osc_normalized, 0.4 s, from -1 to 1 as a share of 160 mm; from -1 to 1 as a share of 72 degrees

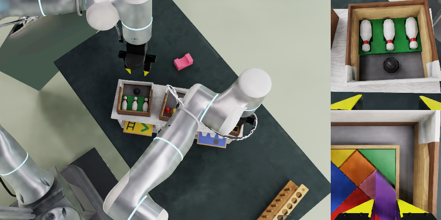R 774 -181 193, 0 0 -100, 57 -82 0, 19. L 596 190 250, -21 -21 -96, -71 71 0, 50. Camera 362 -313 1533, 17 23 -96, 81 -59 0

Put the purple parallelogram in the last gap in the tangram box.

[0.004, 0.003, -0.021, 0.000, 0.000, 0.000, 1.00, 0.000, 0.000, 0.000, 0.000, 0.000, 0.000, -0.18]
